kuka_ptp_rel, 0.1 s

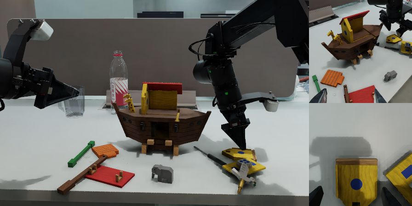R joints 21 133 115 -80 18 124, 414 -204 45, -5 -33 -94, -98 20 -2, 64. L joints -15 38 23 -4 25 11, 254 162 199, 71 -63 -32, -66 -75 -2, 51. Camera -223 -18 306, 96 4 -26, 4 -100 0

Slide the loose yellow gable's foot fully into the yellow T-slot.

R: GRIP(62.6)
L: GRIP(49.6)
